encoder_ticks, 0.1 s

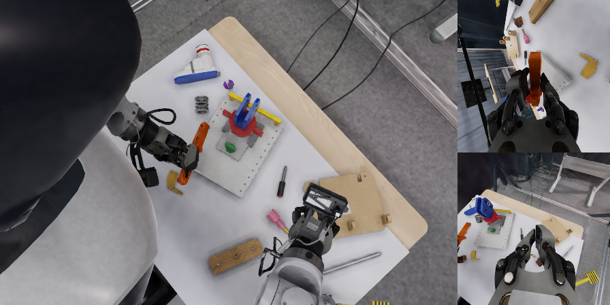R joints -98 -21 59 -125 -39 23 5, 374 -204 249, 80 37 -47, 42 -91 0, 0. L joints -2 -85 82 -109 81 56 -21, 229 49 139, 29 -74 -61, -52 41 -75, 19. Camera 142 -192 1115, 17 20 -96, 76 -65 0
936,1806,2719,622,1600,2305,2105,0,2027,1086,2979,805,2968,2689,1805,19

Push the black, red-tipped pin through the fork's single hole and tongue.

936,1806,2719,622,1600,2305,2105,0,2358,1345,2645,1110,3459,2700,1760,0
